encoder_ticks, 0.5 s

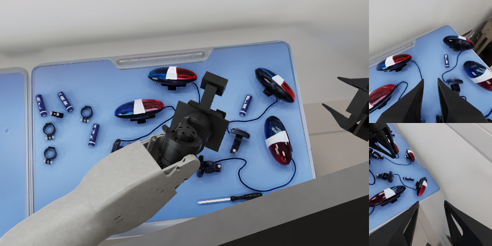R joints 45 -28 -22 126 3 -7 33, 367 -343 134, 79 39 -47, 59 -69 42, 55. L joints 29 32 -72 -114 70 43 -43, 425 -107 77, 46 -46 -76, -68 -74 3, 29. Camera 150 37 964, 29 -9 -95, -31 -95 0
2563,1724,1802,3487,2079,1968,2425,55,2383,2408,1231,749,2847,2535,1557,29

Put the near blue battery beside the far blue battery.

2563,1724,1802,3487,2079,1968,2425,56,2428,2337,1182,799,2869,2532,1535,30
